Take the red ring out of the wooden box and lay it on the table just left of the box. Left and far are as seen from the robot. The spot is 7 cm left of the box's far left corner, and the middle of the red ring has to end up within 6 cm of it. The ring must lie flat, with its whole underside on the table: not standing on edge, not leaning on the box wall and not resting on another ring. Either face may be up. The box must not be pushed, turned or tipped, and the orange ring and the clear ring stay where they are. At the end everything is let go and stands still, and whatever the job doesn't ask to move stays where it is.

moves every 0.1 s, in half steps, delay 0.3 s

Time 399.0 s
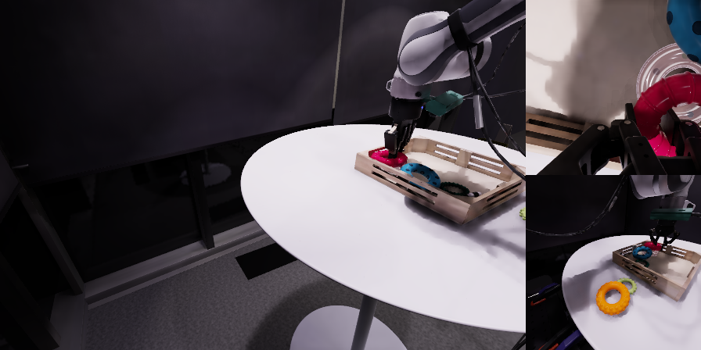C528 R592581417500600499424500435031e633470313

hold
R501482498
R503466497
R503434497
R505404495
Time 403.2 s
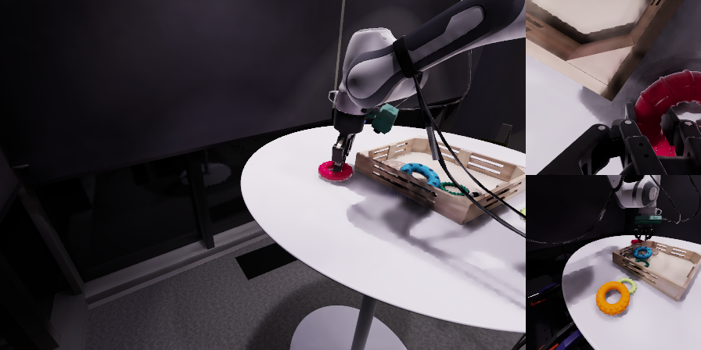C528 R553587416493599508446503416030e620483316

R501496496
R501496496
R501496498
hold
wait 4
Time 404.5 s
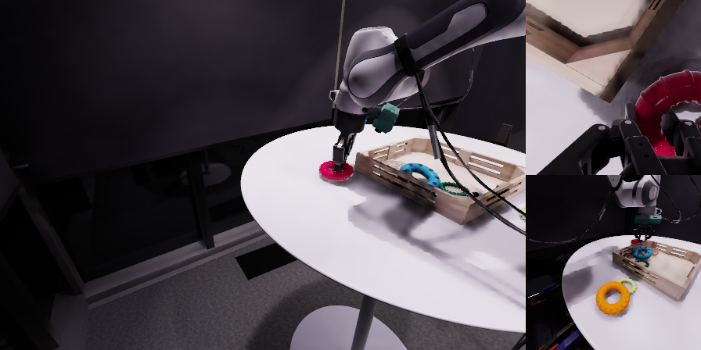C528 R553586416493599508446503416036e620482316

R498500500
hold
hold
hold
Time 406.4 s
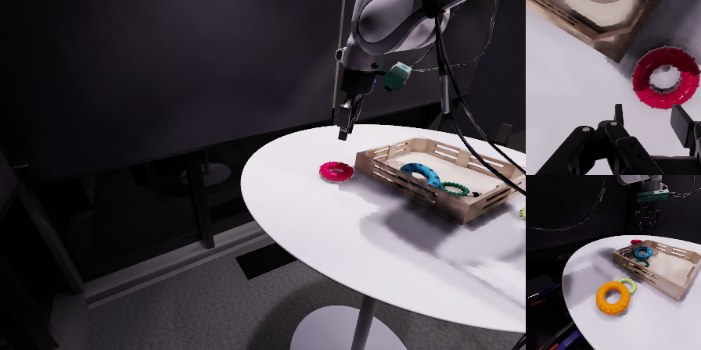C528 R554559416494599510446505416050e623471310

R499508488494498501500
R499506488494498501500
R500504490
R501502494
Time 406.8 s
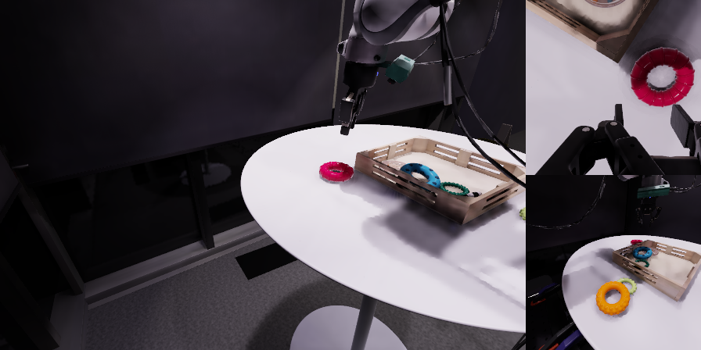C528 R555558415494599510446505416050e624470309

hold
hold
hold
hold
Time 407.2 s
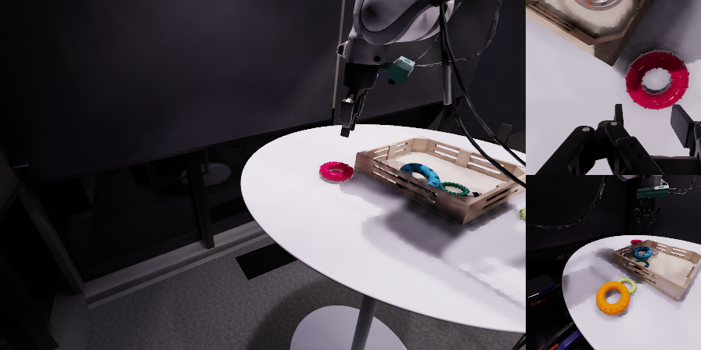C528 R555559414494600508445503416050e624470309

hold
hold
hold
hold
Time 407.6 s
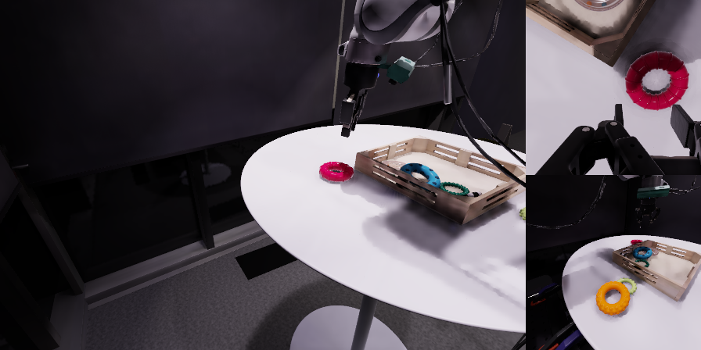C528 R555559414493600507446503416050e624470309

hold
hold
hold
hold
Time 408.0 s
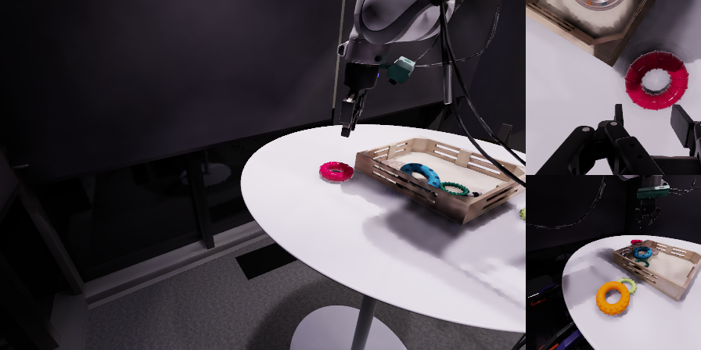C528 R555559414493600507446503416050e624470309

hold
hold
hold
hold
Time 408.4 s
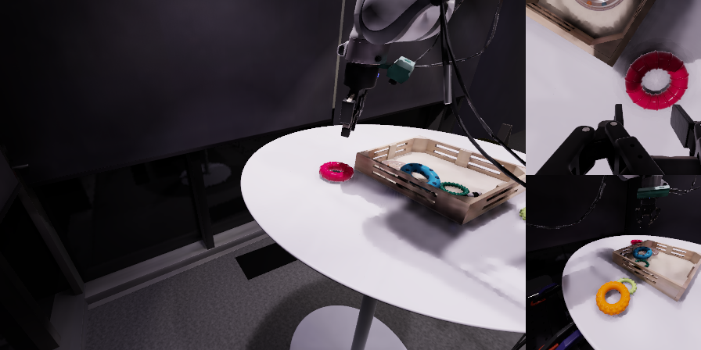C528 R555559414493600507446503416050e624470309

done
